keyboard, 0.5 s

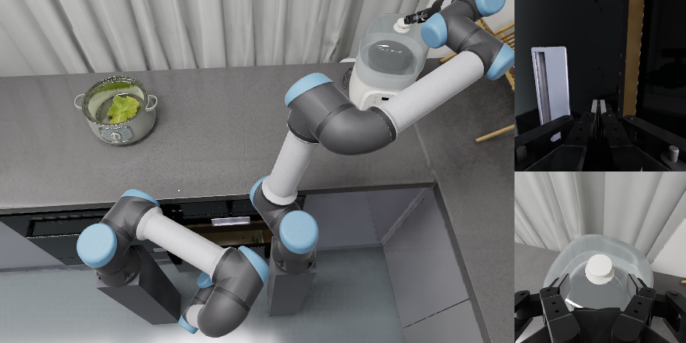R 507 773 1019, -21 71 68, 96 0 29, 66. L -114 1628 532, -5 50 86, -4 -87 50, 1. Camera 1917, 0 86 51, 100 0 0

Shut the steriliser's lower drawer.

L> a2 w36 x1
